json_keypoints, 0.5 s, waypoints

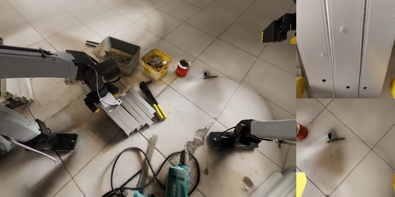R 267 -448 317, 49 -2 -87, -3 -100 1, 94. L 176 184 45, -1 3 -100, -72 69 3, 93. Camera -77 -4 552, 47 -2 -88, -1 -100 2
{"right": {"points": [208.3, -445.0, 421.8, 268.5, -390.7, 316.6, 265.5, -504.6, 317.8]}, "left": {"points": [177.9, 181.4, 165.2, 135.6, 223.3, 46.8, 217.4, 145.6, 43.8]}}

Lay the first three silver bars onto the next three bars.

{"right": {"points": [208.3, -444.9, 421.9, 268.6, -390.5, 316.8, 265.6, -504.5, 317.9]}, "left": {"points": [170.1, 190.9, 219.2, 136.0, 222.8, 94.9, 218.3, 144.6, 104.5]}}
